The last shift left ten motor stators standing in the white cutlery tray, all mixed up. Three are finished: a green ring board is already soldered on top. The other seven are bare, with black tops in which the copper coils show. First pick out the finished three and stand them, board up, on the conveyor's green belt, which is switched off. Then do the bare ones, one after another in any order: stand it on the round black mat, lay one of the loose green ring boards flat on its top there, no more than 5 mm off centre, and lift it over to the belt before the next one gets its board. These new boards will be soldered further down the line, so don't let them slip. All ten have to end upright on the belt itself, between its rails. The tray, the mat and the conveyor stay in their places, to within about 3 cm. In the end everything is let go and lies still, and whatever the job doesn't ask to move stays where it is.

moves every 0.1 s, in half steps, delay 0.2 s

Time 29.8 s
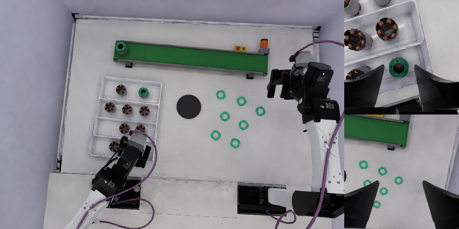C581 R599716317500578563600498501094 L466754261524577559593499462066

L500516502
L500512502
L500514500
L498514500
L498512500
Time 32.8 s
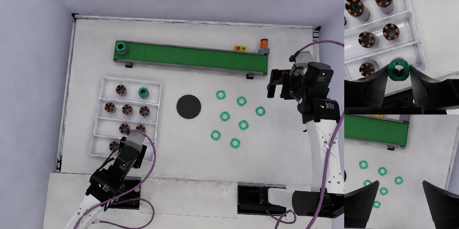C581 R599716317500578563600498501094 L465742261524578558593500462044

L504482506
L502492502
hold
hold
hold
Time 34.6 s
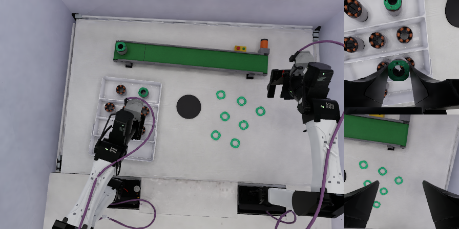C581 R599716317500578563600498501094 L463742287516580558596500472044

L499480612514496495490
L497480610514494495490
L497482608514494497490
L495482607512494497490
L495484607512494497490
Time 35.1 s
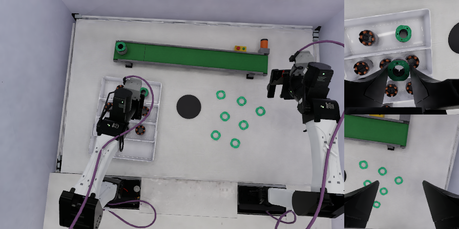C581 R599716317500578563600498501094 L463741308514578560597500477044

L493484607512492497490
L491486605512492497490
L491486605510492497490
L489484605510490497490
L489484603510490497490
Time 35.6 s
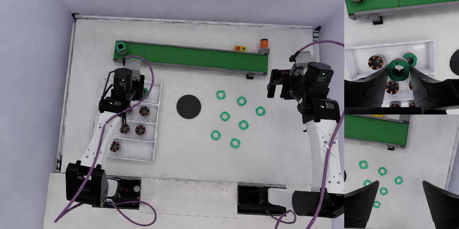C581 R599716317500578563600498501094 L462741326512577563598500481044

L486488599508490499490
L484492595506488500490
L484496591502488500490
L484498589500488500490
L486500585500488500490
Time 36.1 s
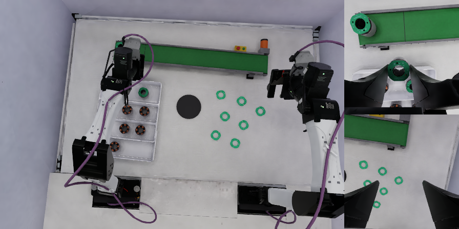C581 R599716317500578563600498501094 L463739347511574567599500484044

L487500583498490500490
L487502553498490500490
L489506547496492498490
L488508537496492500490
L489506545496494500490
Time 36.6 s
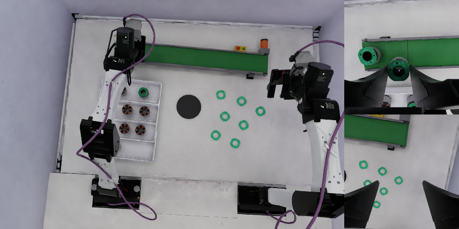C581 R599716317500578563600498501094 L463740362509573567599500487044

L488506533498494500490
L485516517494494500490
L484522505492494501490
L484520507494494500490
L484522507496494500490
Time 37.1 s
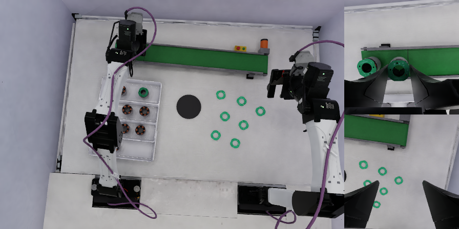C581 R599716317500578563600498501094 L464741368509574566599500487044

L484516505496494500490
L484514505498494500490
L484512505498494500490
L484514505498494500490
L484510505498494500490
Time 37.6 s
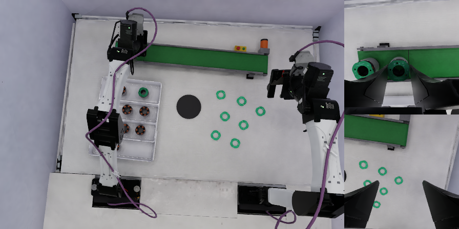C581 R599716317500578563600498501094 L464745368508577564599500487044

L484508505498494500490
L484502505500494500490
L484496505502494500490
L484496505502494500490
L484496505502494500490
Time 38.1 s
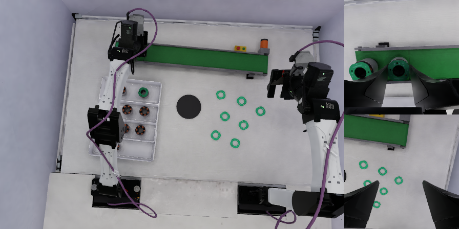C581 R599716317500578563600498501094 L464747368508578563599500487044

L486496505502494500490
L490496505
L496496502
L502496502
L504496502
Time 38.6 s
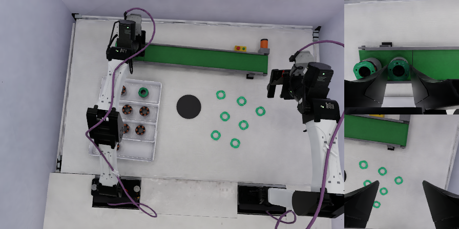C581 R599716317500578563600498501094 L462747369506578563599500490044

L504496502
L504496502
L504496502
L504496502
L504496502
L502498502
L502498500
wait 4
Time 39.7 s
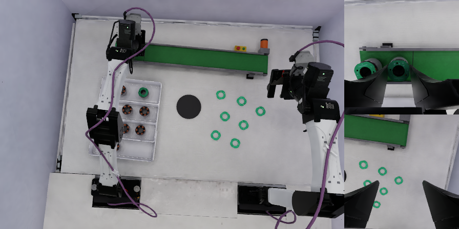C581 R599716317500578563600498501094 L462747369506577564600500490044

L502508498498502500490
L502516496496500500490
L502514498496500500514
L502510498496500500513
L500504498498500500513
L500500498
L499480490500500500500
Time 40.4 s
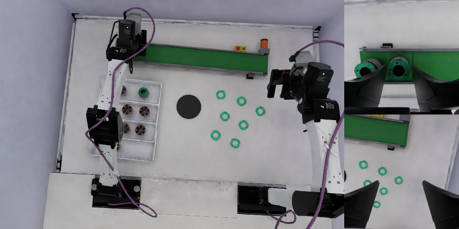C581 R599716317500578563600498501094 L462747369506577564600500490055

L499458480
L498436468502500498500
L495414458
L502422434502500498500
L507448415
L513492399496502498510
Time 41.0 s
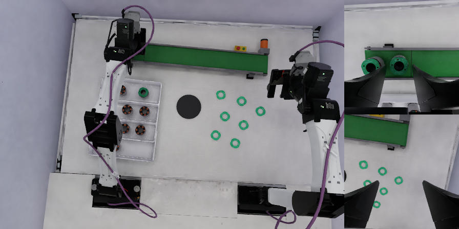C581 R599716317500578563600498501094 L462738368507574567600500490056

L518512405498502498510
L526522410500502498508
L529516416504502498500
L527508418508502497500
L523506418508500497500
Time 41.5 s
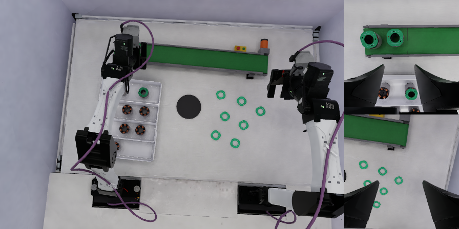C581 R599716317500578563600498501094 L463736351508575566599499489065

L521508420508500497500
L519512425508500497500
L514516445
L511524453
L509528461
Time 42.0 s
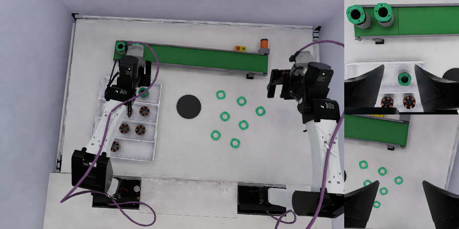C581 R599716317500578563600498501094 L468737334510571570599498487066

L507536455500498500500
L507532455
L506528468
L503524480
L503528482
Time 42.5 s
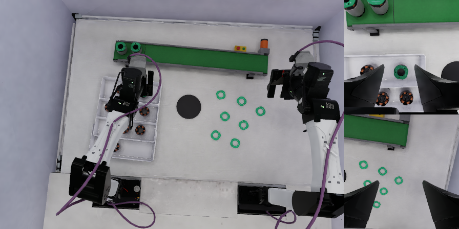C581 R599716317500578563600498501094 L469740328511569571599498487066

L501532480
L503534478
L501534478
L501530480
L499524482
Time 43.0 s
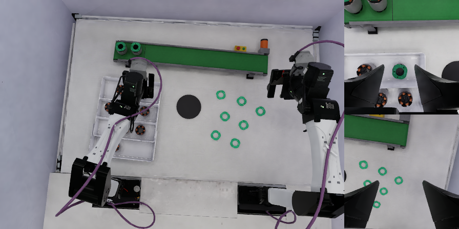C581 R599716317500578563600498501094 L470742327511568572599497488066

L499520484
L499518486
L499520484
L499520482494500502500
L499518484494500502500
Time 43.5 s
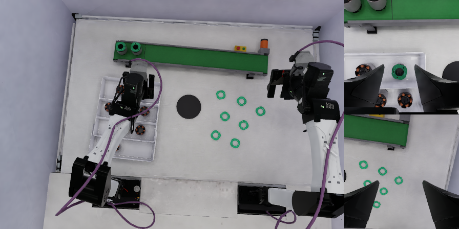C581 R599716317500578563600498501094 L470743327511568573599497488066

L499512488
L500504496
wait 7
L499520492494500500500
L499534490490500503500
L499538490488500503500
L499544490488500503500
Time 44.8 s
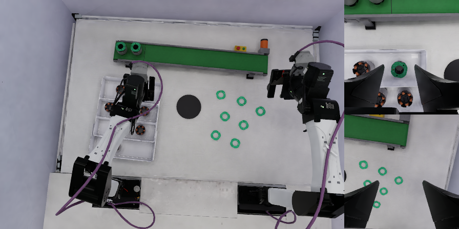C581 R599716317500578563600498501094 L470746325510570571599498488066

L499552490486500503500
L499556490484500505500
L499554492486500505500
L499546492488500503500
L498540494488500503500
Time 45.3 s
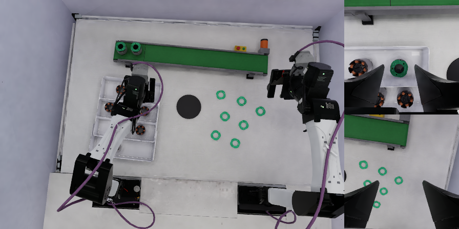C581 R599716317500578563600498501094 L470750323509573568599499488066

L498540494488500503500
L498544494488500503500
L498540494488500503500
L498532496492500503500
L498526498492500503500
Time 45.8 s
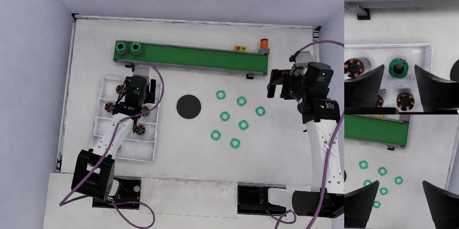C581 R599716317500578563600498501094 L470753323509575566599499488066

L498524498494500502500
L498524498494500502500
L498524498494500502500
L498522498494500502500
L498512500
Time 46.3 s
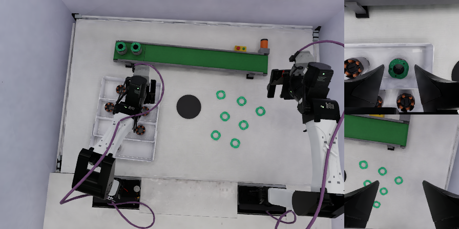C581 R599716317500578563600498501094 L470755322508576564599499488066

hold
L500496502
L500496502
L500496504
L500496502
L500496502
L500496502
L500496502
L500496502
L500496502
L500496502500500500490
L500496502500500500490
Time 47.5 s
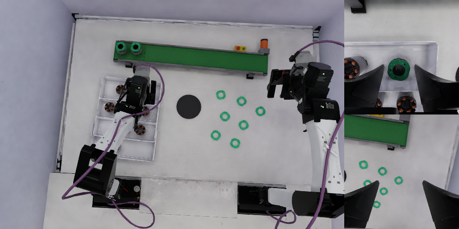C581 R599716317500578563600498501094 L469758322508577563599500488066

L500496504502500498460
L500496504502500498460
L502494506502500498460
L502494504502500500460
L502474504502500500460
